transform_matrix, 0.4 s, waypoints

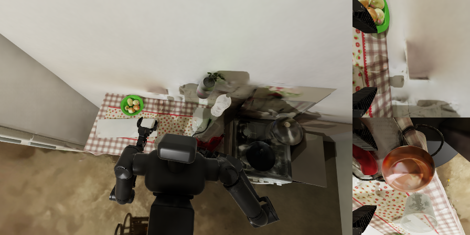R 125 -158 145, 27 51 -81, 41 70 58, 105. L 365 240 154, 95 -12 -28, -14 -99 -3, 105. Camera -3 5 1350, 31 2 -95, 8 -100 1
right matrix: -0.872 0.407 0.273 0.125 0.490 0.704 0.515 -0.158 0.017 0.582 -0.813 0.145; gripper: 0.105
left matrix: 0.278 -0.136 0.951 0.365 -0.071 -0.990 -0.121 0.240 0.958 -0.033 -0.285 0.154; gripper: 0.105

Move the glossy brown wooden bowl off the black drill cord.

right matrix: -0.953 0.275 0.123 0.069 0.302 0.864 0.404 -0.191 0.005 0.422 -0.907 0.117
